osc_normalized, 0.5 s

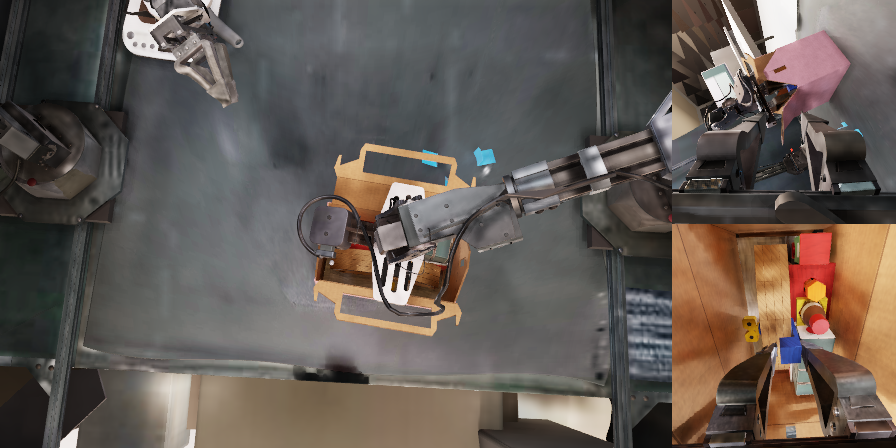R -133 -60 118, 1 2 -100, 99 -14 1, 19. L 49 174 214, -71 -63 -31, 44 -6 -90, 31. Camera -259 20 928, 20 0 -98, 6 -100 1

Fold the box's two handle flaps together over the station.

[0.017, -0.027, 0.315, -0.032, -0.007, 0.006, 0.08, 0.000, 0.000, 0.000, 0.000, 0.000, 0.000, 0.09]
